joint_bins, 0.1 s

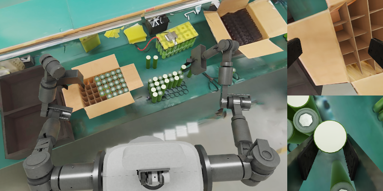R joints 154 -76 -95 -54 42 113 -73, 608 -279 140, 7 46 -89, 99 -14 0, 32. L joints -133 -77 114 -112 -45 140 -47, 482 411 219, 1 -4 -100, 0 -100 4, 94. Camera 38 23 1234, 34 -2 -94, -6 -100 0

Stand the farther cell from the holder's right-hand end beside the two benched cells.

128 124 133 130 120 126 128 0 128 128 128 128 128 128 128 255
